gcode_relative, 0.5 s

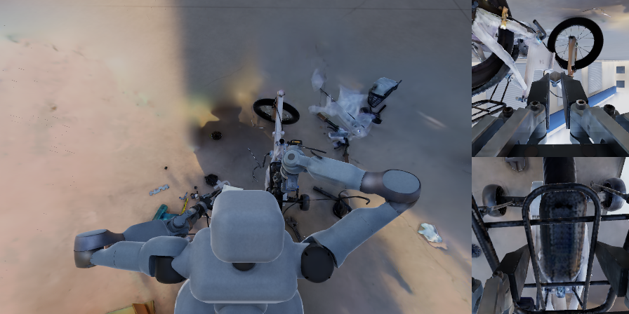R 412 -209 412, 17 -1 -99, 6 100 0, 60. L 408 105 305, 74 -58 -34, 62 78 1, 11. Camera -134 27 1565, 51 0 -86, 0 -100 1

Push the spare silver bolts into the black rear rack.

T1 G91 G1 X0.0 Y0.0 Z0.0 A0.0 B0.0 C0.0 S19.4
T2 G91 G1 X33.2 Y-44.5 Z25.1 A4.6 B-5.8 C-10.9 S0.0
